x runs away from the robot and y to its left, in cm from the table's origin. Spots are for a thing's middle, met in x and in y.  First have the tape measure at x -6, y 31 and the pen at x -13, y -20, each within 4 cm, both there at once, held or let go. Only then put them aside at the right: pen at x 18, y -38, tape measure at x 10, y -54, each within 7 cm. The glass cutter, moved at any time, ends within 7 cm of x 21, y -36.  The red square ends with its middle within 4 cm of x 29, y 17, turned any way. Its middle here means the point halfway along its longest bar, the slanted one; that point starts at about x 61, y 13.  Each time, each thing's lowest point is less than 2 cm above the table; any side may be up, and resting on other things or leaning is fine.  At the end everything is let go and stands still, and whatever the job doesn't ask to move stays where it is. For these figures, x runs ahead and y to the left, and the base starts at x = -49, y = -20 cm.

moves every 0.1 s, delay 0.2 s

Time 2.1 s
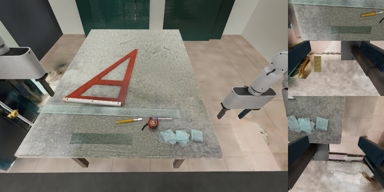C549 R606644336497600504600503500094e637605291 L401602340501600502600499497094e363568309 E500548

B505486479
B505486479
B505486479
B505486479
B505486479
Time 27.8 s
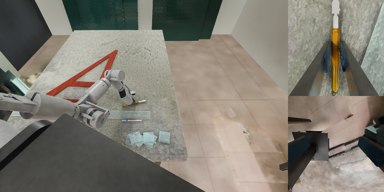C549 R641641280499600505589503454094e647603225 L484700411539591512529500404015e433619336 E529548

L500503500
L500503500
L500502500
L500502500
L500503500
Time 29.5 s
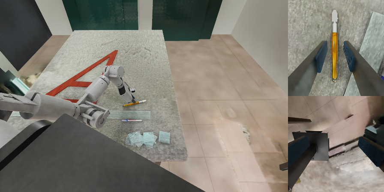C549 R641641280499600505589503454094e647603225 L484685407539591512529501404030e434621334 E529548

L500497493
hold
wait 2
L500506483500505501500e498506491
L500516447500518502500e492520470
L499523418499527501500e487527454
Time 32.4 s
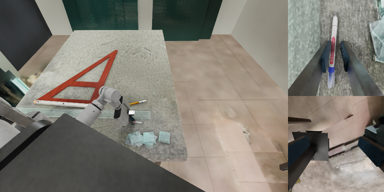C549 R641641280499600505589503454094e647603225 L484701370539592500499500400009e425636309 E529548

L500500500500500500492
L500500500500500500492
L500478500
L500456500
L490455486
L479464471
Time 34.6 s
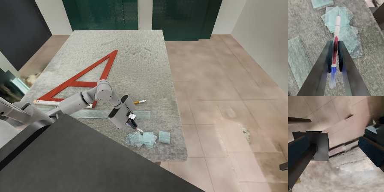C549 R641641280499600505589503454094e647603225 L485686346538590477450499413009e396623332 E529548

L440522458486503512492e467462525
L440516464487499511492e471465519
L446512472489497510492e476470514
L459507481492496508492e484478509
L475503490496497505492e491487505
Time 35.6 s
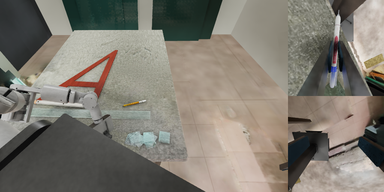C549 R641641280499600505589503454094e647603225 L450697322517585451454463420009e376601346 E529548

L500506499500501501492
L500511499
L501507499
Le500509493
Le499508493
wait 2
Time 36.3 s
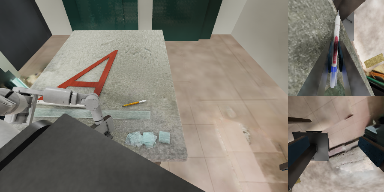C549 R641641280499600505589503454094e647603225 L450700322515586451454462420009e377603346 E529548

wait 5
L500477500
L500455500
L508456517
L516465533e515497510
L513480522e512504504
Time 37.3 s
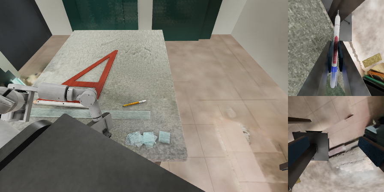C549 R641641281499600505589503454094e647603225 L450686324515585450453462420009e375600347 E529548

L505495504
hold
hold
hold
L505502508501499499493e503502500
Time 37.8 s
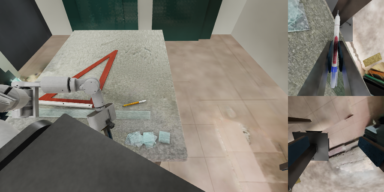C549 R641641280499600505589503454094e647603225 L454681330516586451453463420009e380600349 E529548

L520507531506495497493e510509499
L538511558512490495493e520516498
L551512580516485493493e529522497
L555509594517481493493e537525495
L551507597516479493493e545527493
L543507590513478494493e549526490
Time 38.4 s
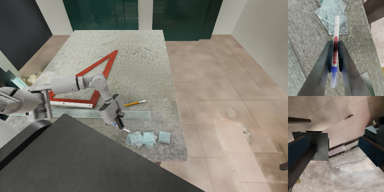C549 R641641280499600505589503454094e647603225 L474687363531592475470485406009e391607347 E529548

L533511575509477496493e551522488
L525515555506479498493e550518486
L518519534502483500493e546514486
L514522518499487501493e542509487
L511518506498491501493e531506489
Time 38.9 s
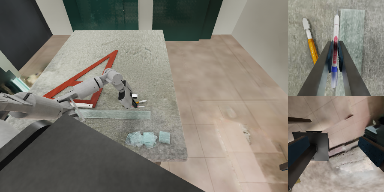C549 R641641280499600505589503454094e647603225 L490695400539592505510501401009e415618342 E529548

L507511500499495500493e517503493
L504504499e506502497
hold
hold
hold
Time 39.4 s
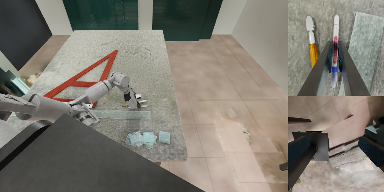C549 R641641280499600505589503454094e647603225 L493699402539592507517500401009e425620339 E529548

hold
L500501501
L500502500
hold
L500502500
L500503500
L500503500
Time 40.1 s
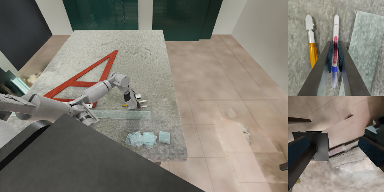C549 R641641280499600505589503454094e647603225 L493699402539592507517500402008e425620338 E529548

L500502500
L500503500
L500503500
L500502500
L500502500
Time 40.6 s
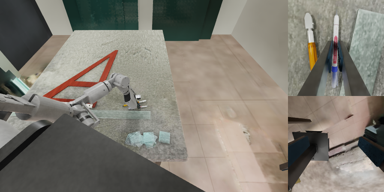C549 R641641280499600505589503454094e647603225 L493701402539592507517500402008e425620338 E529548

L500503500
L500503500
L500500500
hold
hold
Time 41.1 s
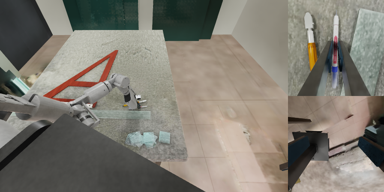C549 R641641280499600505589503454094e647603225 L493701402539592508518501402008e425620338 E529548

hold
L500500500500500500514
L500500500500500500513
L500478500500500500507
L500456500
L483456495500500500536
L465465489500500500536
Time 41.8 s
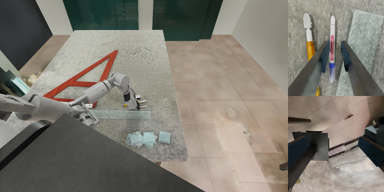C549 R641641280499600505589503454094e647603225 L492690401539592507517500401026e422621338 E529548

L476482492500500500525
L493496498500500500512
L500500500
hold
hold
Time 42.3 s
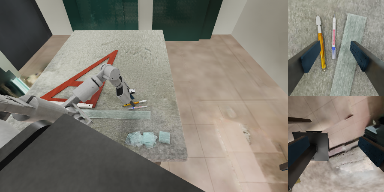C549 R641641280499600505589503454094e647603225 L484683399539592507518500402056e416622337 E529548

L499499501e500500500
L493499506500496500500e499501498
L484498512500492499500e497503496
L475498517500488499500e495504494
L466498520499484499500e493505493
L458498522499481499500e492505491
L447498524500478499500e492507489
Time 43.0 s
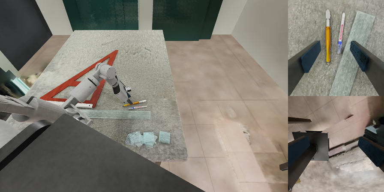C549 R641641280499600505589503454094e647603225 L472682407539591514538498408056e414624334 E529548

L438499522499475499500e491507487
L429501519498472498500e491507487
L421502514499471499500e491508485
L411502507499468499500e491508483
L405503498498467499500e491507483
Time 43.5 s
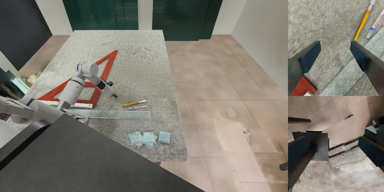C549 R641641280499600505589503454094e647603225 L439682417531591529575496433056e410627328 E529548

L403505488497466500500e492507484
L399505478497465501500e492507483
L400505467498465501500e493507482
L402504457498465501500e494507481
L409504448497466501500e495505484
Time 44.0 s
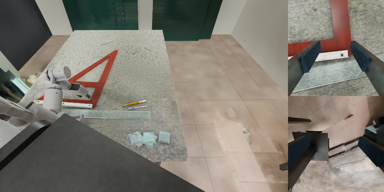C549 R641641280499600505589503454094e647603225 L381684406506592539600494499056e406631318 E529548

L416503441497466501500e496505484
L423502435498467501500e496505484
L432500432498469501500e497504485
L442500432498471501500e498503488
L453499436498475501500e499503489
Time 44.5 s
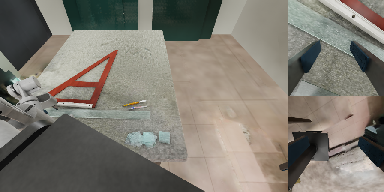C549 R641641280499600505589503454094e647603225 L339685373483594531582496558056e404634310 E529548

L462499439498477501500e499503490
L471498447499480501500e500502491
L479498457499485501500e500502493
L486499469499490501500e500501496
L492499482499494501500e500501497
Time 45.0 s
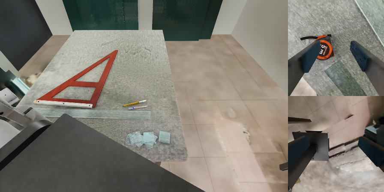C549 R641641280499600505589503454094e647603225 L323684347473594521557498582056e403635306 E529548

L497500494e500500499
hold
hold
hold
hold
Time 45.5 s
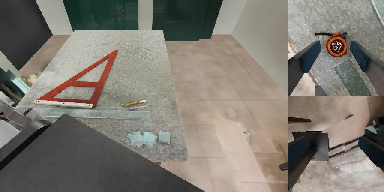C549 R641641280499600505589503454094e647603225 L321684342471594519552499585056e403635305 E529548

L501506500500499500538
L501512501501499500538
L502512501500499499528
L501512501500499500515
L501513502
L502512501
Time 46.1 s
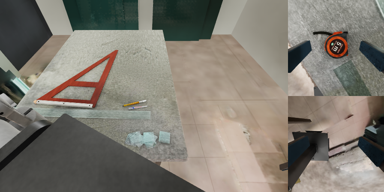C549 R641641280499600505589503454094e647603225 L321688342470594519551499586094e405635304 E529548

L501512500e505500504
L500513500e504500504
L500514501
L500514500
L500509500
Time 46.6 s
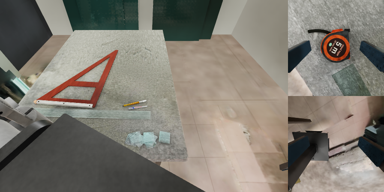C549 R641641280499600505589503454094e647603225 L321696343470594519551499586094e407636304 E529548

L500505500
L500504500
L501503500500499499460
L500501500500499499460
L500500500500500500460
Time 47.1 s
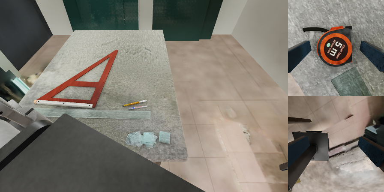C549 R641641280499600505589503454094e647603225 L321698343470594518550499586077e408636304 E529548

L500500500500500500460
L500500500500500500460
L500500500500500500460
L500500500500500500460
L500478500
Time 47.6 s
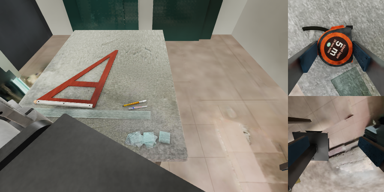C549 R641641280499600505589503454094e647603225 L321698343470594518550499586058e407635305 E529548

L500455500
L512456513
L526465525
L530468529
L530466530
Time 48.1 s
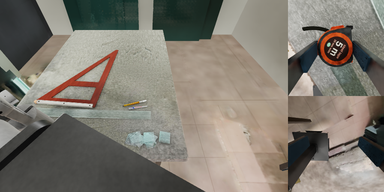C549 R641641280499600505589503454094e647603225 L328680349471594518550499586058e409632313 E529548

L531466530e522485535
L531466530e524482537
L531466531
L530466531
L517481517
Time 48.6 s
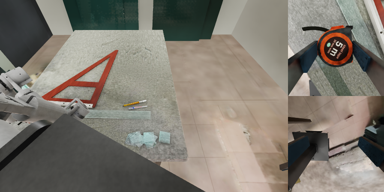C549 R641641280499600505589503454094e647603225 L343664363471594518550499587058e417627326 E529548

L504495505e506495507
hold
hold
hold
hold
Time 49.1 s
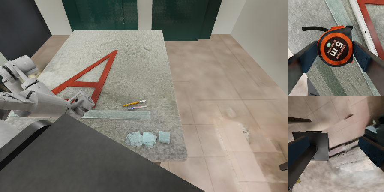C549 R641641280499600505589503454094e647603225 L347659368471594518550499587058e421623332 E529548

L502501503500502500490e502501499
L507503513499506501490e504501498
L515506526499511502490e507502497
L526510538498516502490e510503495
L539515548497521502490e512503494
L553519554497525502490e515503493
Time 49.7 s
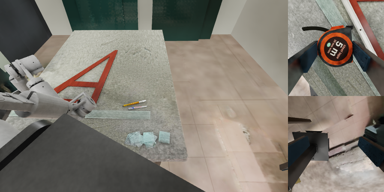C549 R641641280499600505589503454094e647603225 L355662381472594521566503575058e425624330 E529548

L569523557497528502490e517503492
L586526556498531502490e519503491
L600529548498533501490e521502491
L614531539498534500490e523501491
L626531526498535499490e524500491
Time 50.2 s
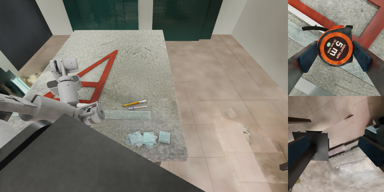C549 R641641280499600505589503454094e647603225 L393673407482594529594508534058e433625327 E529548

L636530512498535498490e525499490
L639528496498534497490e525498489
L637524481499533497490e526497488
L631520468500531497490e526497487
L620516458500529497490e524496487
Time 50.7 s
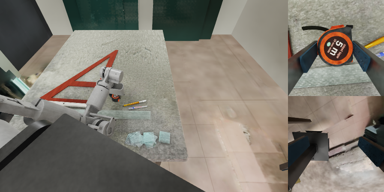C549 R641641280499600505589503454094e647603225 L472690409507595530593505465058e447624321 E529548

L606513453500526497490e522495489
L592509452500523497490e520495490
L576505454500520497490e517495491
L558503461500515498490e514496492
L539502471500510499490e510497494
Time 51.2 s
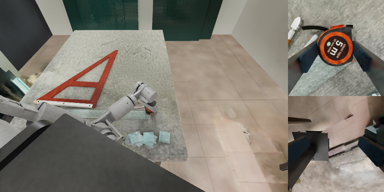C549 R641641280499600505589503454094e647603225 L521696385523594523570500429058e457622315 E529548

L522501483501506499490e505499496
L509500494e502500498
hold
hold
hold
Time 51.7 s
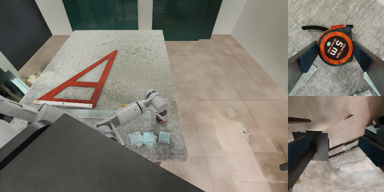C549 R641641280499600505589503454094e647603225 L530697378526594522564500423058e459622314 E529548

hold
L500501500
L500502500
Le491502511
L500502500e488502514
L498503501
L499501501
L500501500
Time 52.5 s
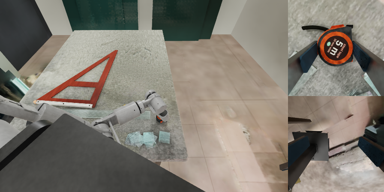C549 R641641280499600505589503454094e647603225 L530698379526594522564500423058e456622317 E529548

L500503500e489500515
Le486500519
L498502501
L499502500
hold
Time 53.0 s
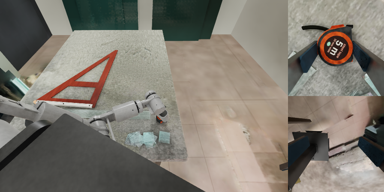C549 R641641280499600505589503454094e647603225 L530698378526594522564500423058e453622322 E529548

L500502501e492498513
L500503500e490497516
L498502501
L500500500
L500500500
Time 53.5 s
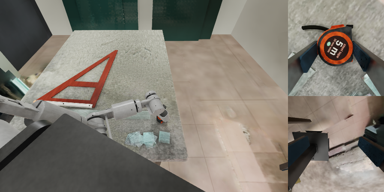C549 R641641280499600505589503454094e647603225 L531699378527594522564500423058e451621325 E529548

hold
hold
L500500500500500500525
L500499500500500500525
L499478500500500500520
L500456500500500500507e495494515
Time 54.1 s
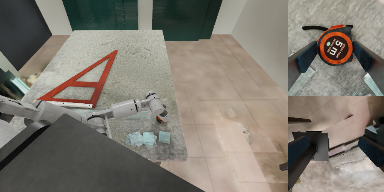C549 R641641280499600505589503454094e647603225 L530697379526594522564500423079e449621328 E529548

L487457512e485492524
L472464525
L467467530
L468467529
L468466529
